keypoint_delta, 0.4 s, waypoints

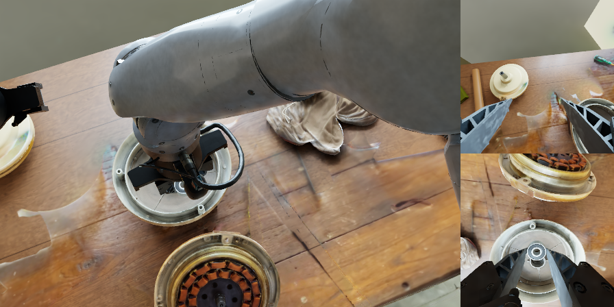R -71 649 289, 0 100 0, -88 0 -48, 31. L -312 545 352, -11 84 53, 97 -3 24, 83. Camera 791, 0 88 47, 100 0 0

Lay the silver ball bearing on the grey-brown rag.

R500443500490500494509500504
